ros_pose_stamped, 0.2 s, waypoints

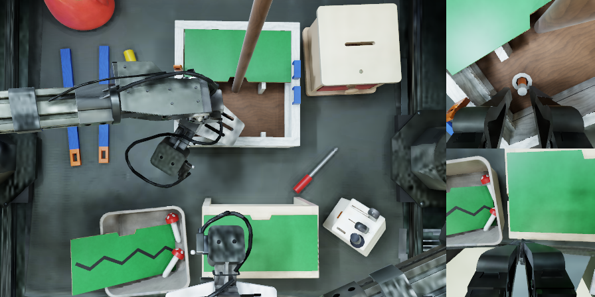R -207 3 159, 0 10 -99, -1 -99 -10, 0. L 80 23 72, -1 1 -100, -49 -87 -1, 23. Camera -2 3 701, 3 -3 -100, 0 -100 3
right_pose: {position: {x: -0.2068, y: 0.0026, z: 0.1590}, orientation: {x: -0.999, y: 0.005, z: 0.000, w: 0.052}}
right_gripper: {position: 0.0000}
left_pose: {position: {x: 0.0801, y: 0.0230, z: 0.0722}, orientation: {x: -0.967, y: 0.256, z: 0.004, w: 0.005}}
left_gripper: {position: 0.0228}

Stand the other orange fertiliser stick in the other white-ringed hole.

right_pose: {position: {x: -0.2069, y: 0.0027, z: 0.1590}, orientation: {x: -0.999, y: 0.005, z: 0.000, w: 0.052}}
left_pose: {position: {x: 0.0815, y: 0.0200, z: 0.0772}, orientation: {x: -0.966, y: 0.257, z: -0.002, w: 0.001}}
left_gripper: {position: 0.0241}
